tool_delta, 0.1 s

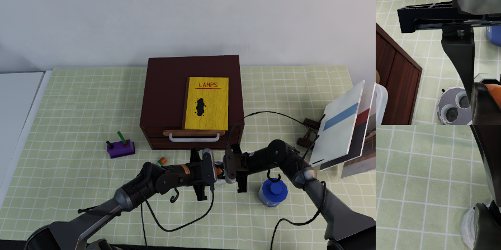R 43 781 253, -64 77 4, -6 -11 99, 24. L 24 738 244, 70 66 28, 11 29 -95, 21. Camera 945, -7 88 48, 100 8 0

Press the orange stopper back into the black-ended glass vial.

R503502500499501500476 L498509503498499499479
